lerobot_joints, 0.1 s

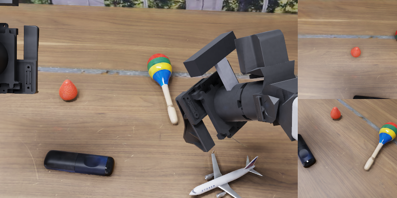R joints 21 84 61 -21 -21 -19, 339 -69 132, 49 57 -66, 76 -65 0, 73. L joints 0 74 72 -42 0 -1, 338 253 217, 72 1 -69, 2 -100 0, 74. Camera -121 1 704, 67 4 -74, 6 -100 0
{"right_j1.pos": 21.3, "right_j2.pos": 84.4, "right_j3.pos": 60.7, "right_j4.pos": -21.1, "right_j5.pos": -20.8, "right_j6.pos": -19.4, "right_grip.pos": 98, "left_j1.pos": 0.3, "left_j2.pos": 73.8, "left_j3.pos": 72.1, "left_j4.pos": -42.2, "left_j5.pos": -0.4, "left_j6.pos": -0.6, "left_grip.pos": 100}

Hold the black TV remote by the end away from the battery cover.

{"right_j1.pos": 24.6, "right_j2.pos": 91.2, "right_j3.pos": 60.8, "right_j4.pos": -17.8, "right_j5.pos": -26.1, "right_j6.pos": -25.3, "right_grip.pos": 99, "left_j1.pos": 0.3, "left_j2.pos": 73.8, "left_j3.pos": 72.1, "left_j4.pos": -42.2, "left_j5.pos": -0.4, "left_j6.pos": -0.6, "left_grip.pos": 100}
